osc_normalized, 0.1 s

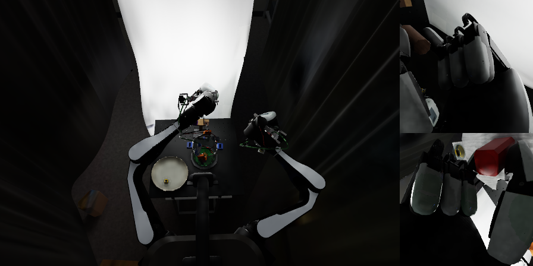R 451 -337 214, -4 -4 -100, -88 47 2, 26, tips 39 97 69, 43 48 76, 23 76 1, 39 72 -12, 53 71 -25. L 552 -9 319, -9 -8 -99, 93 -36 -5, 17, tips 33 -94 75, 36 -54 81, 15 -76 10, 30 -76 -4, 44 -76 -15. Camera -127 35 1157, 54 -3 -84, -4 -100 1

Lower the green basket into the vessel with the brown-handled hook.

[0.000, 0.000, 0.000, 0.000, 0.000, 0.000, 1.00, 0.000, 0.000, 0.000, 0.000, 0.000, 0.000, 0.000, 0.000, 0.000, 0.000, 0.000, 0.000, 0.000, 0.000, 0.000, 0.027, -0.015, -0.141, 0.037, 0.016, 0.098, 1.00, 0.000, 0.000, 0.000, 0.000, 0.000, 0.000, 0.000, 0.000, 0.000, 0.000, 0.000, 0.000, 0.000, 0.000, 0.000]
